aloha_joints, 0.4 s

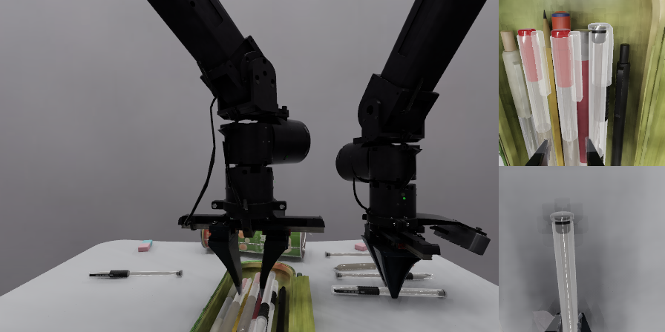R joints 18 119 68 -36 1 112, 337 -193 13, -1 0 -100, -100 7 1, 10. L joints -46 128 90 -48 -2 -38, 288 -2 37, 1 -1 -100, -15 -99 1, 23. Camera -28 -8 190, 100 2 -3, 2 -100 -1
[-0.807, 2.240, 1.562, -0.838, -0.037, -0.663, 0.26, 0.316, 2.079, 1.194, -0.636, 0.016, 1.948, 0.12]

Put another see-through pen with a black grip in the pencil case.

[-0.806, 2.250, 1.557, -0.834, -0.032, -0.662, 0.19, 0.318, 2.085, 1.188, -0.608, 0.021, 1.950, 0.00]
